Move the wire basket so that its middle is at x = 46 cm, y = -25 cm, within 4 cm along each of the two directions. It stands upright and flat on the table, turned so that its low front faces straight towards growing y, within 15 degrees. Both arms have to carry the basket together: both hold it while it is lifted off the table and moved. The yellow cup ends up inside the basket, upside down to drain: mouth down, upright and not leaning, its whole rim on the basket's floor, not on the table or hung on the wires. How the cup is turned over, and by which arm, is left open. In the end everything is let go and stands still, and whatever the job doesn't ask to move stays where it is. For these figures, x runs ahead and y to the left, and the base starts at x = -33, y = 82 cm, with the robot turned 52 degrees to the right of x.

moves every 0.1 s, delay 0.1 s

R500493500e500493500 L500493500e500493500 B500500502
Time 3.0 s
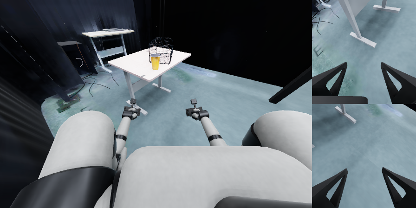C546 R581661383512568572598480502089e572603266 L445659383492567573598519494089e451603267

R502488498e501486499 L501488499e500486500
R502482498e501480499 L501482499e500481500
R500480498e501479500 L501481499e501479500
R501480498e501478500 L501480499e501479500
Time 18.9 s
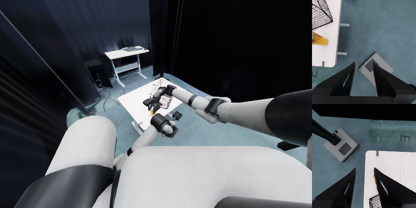C546 R487637358467588468429499571047e558567305 L523636321534588533570500429046e453607254

B515488506
B515488507
B516488507
B516489506
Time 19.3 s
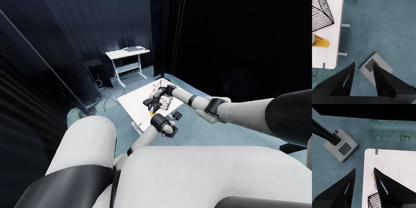C546 R487637358466588468429499571047e558567305 L523636321534588533570500429046e453607254

B516489506
B516489506
B515488506
B515488506
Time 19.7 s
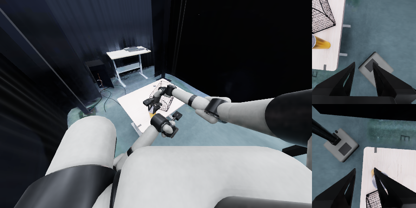C546 R487637358466588468429499571047e559567305 L523636321534588533570500429046e453607254

B515488506
B516488506
B516488506
B516488506
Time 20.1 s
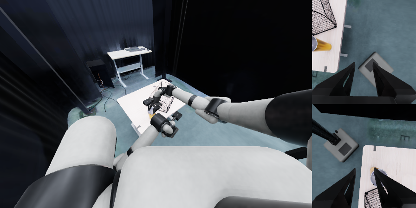C546 R487637358466588468429499571047e558567305 L523636321534588533570500429046e453607254

B515488506
B515488506
B515488506
B516489506
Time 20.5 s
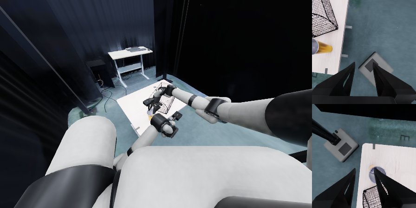C546 R487637358466588468429499571047e558567305 L523636321534588533570500429046e453607254

B516489506
B516489506
B515488506
B515488506
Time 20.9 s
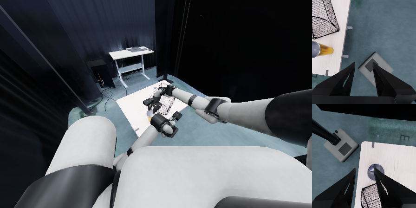C546 R487637358466588468429499571047e558567305 L523636321534588533570500429046e453607254

B515488506
B515488506
B516488506
B516488506
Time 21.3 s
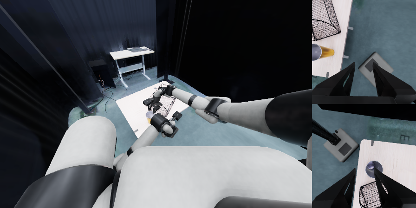C546 R487637358466588468429499571047e558567305 L523636321534588533570500429046e453607254

B516488506
B516488507
B515488507
B515488506
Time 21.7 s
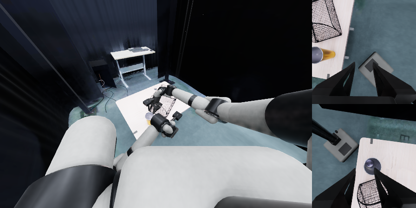C546 R487637358466588468429499571047e558567305 L523636321534588533570500429046e453607254

B515489506
B515489506
B515489506
B515488506
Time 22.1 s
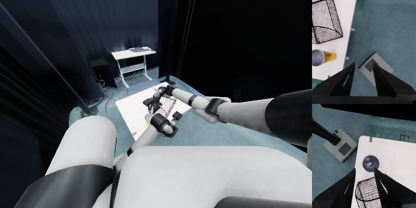C546 R487637358466588468429499571047e559567305 L523636321534588533570500429046e453607254

B516488506
B516488506
B516488506
B516488506
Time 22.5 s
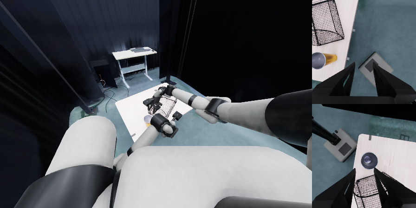C546 R487637358466588468429499571047e558567305 L523636321534588533570500429046e453607254

B515488506
B515488506
B515488506
B515488506
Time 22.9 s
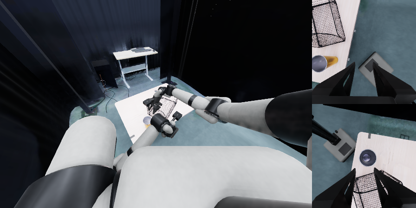C546 R487637358466588468429499571047e558567305 L523636321534588533570500429046e453607254

B515488506
B515488506
B516488506
B516489506
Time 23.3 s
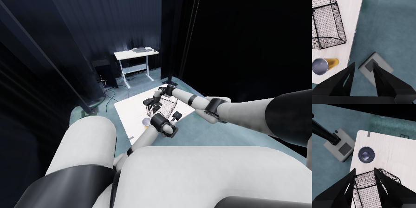C546 R487637358466588468429499571047e558567305 L523636321534588533570500429046e453607254

B516489506
B515489506
B515488506
B515488506
